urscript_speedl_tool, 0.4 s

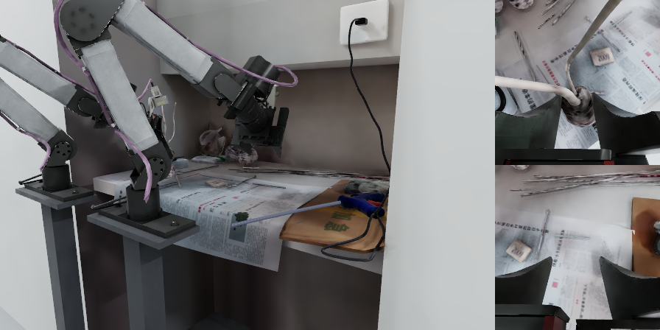R 42 141 863, 34 49 81, 92 1 -39, 75. L -227 166 983, 86 42 30, 35 -4 -94, 47. Camera 258, 0 20 98, 100 0 0

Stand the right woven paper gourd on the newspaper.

speedl(in_tool([0.000, 0.000, 0.000, 0.00, 0.00, 0.00]), a=5) # right
rq_move(34) # right
speedl(in_tool([-0.001, 0.000, 0.001, 0.00, 0.00, 0.00]), a=5) # left
rq_move(245) # left
